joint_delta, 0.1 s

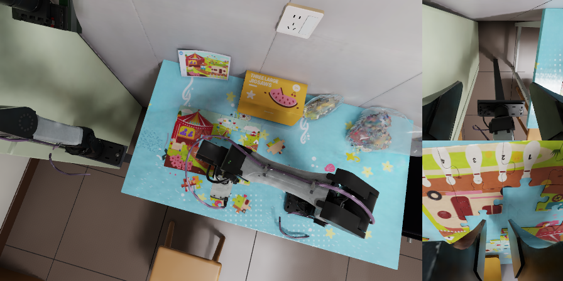R joints 80 106 69 -51 0 -101, 94 -69 32, 1 4 -100, -1 100 4, 27. L joints 11 86 110 -86 6 9, 281 442 303, 48 -2 -88, 1 -100 2, 87. Camera -10 -35 832, 18 5 -98, 26 -97 0

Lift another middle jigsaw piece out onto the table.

R492506500508499484501
